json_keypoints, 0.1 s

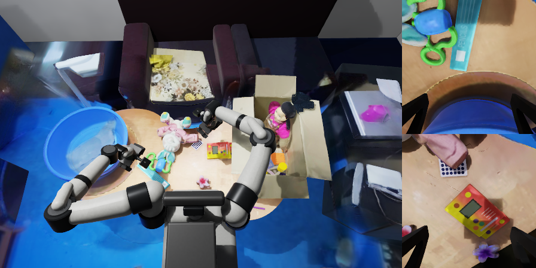R 438 -66 211, 9 7 -99, 70 -71 1, 86. L 273 314 201, 1 0 -100, -87 49 -1, 89. Camera -129 -30 1271, 46 1 -89, -1 -100 -1
{"right": {"points": [427.8, -74.2, 330.6, 401.1, -28.2, 210.7, 475.2, -103.5, 211.9]}, "left": {"points": [272.2, 314.9, 321.3, 226.0, 341.1, 200.7, 320.7, 287.5, 201.9]}}

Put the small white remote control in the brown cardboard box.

{"right": {"points": [430.7, -61.9, 297.9, 401.3, -16.3, 178.3, 477.8, -90.9, 178.8]}, "left": {"points": [272.4, 314.8, 321.3, 225.9, 341.0, 200.8, 320.8, 287.6, 201.8]}}
